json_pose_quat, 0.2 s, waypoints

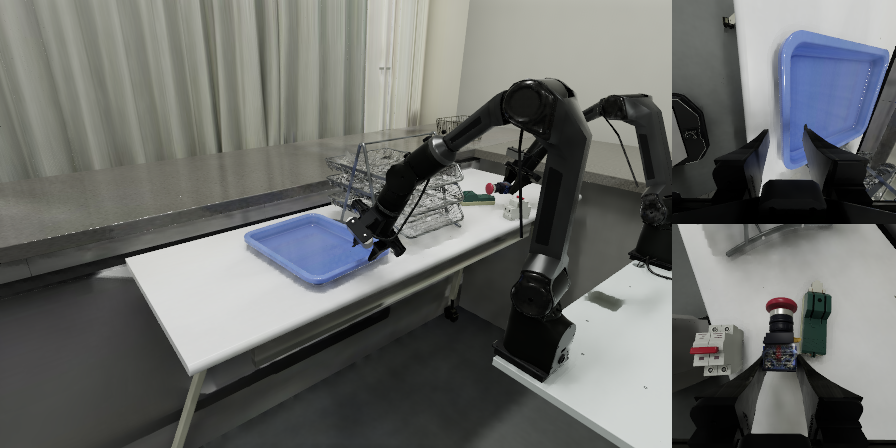R 432 -341 70, 25 48 -84, 91 -41 4, 37. L 362 348 79, 47 4 -88, 88 8 47, 47. Camera -235 875 472, 74 -55 -39, -60 -80 0
{"right": {"position": [0.432, -0.341, 0.070], "rotation": [0.138, -0.802, -0.526, -0.247], "gripper": 0.037}, "left": {"position": [0.362, 0.348, 0.079], "rotation": [0.166, 0.655, 0.716, 0.177], "gripper": 0.047}}

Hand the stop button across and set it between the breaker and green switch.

{"right": {"position": [0.424, -0.335, 0.069], "rotation": [0.161, -0.798, -0.528, -0.241], "gripper": 0.020}, "left": {"rotation": [0.165, 0.654, 0.717, 0.176], "gripper": 0.046}}
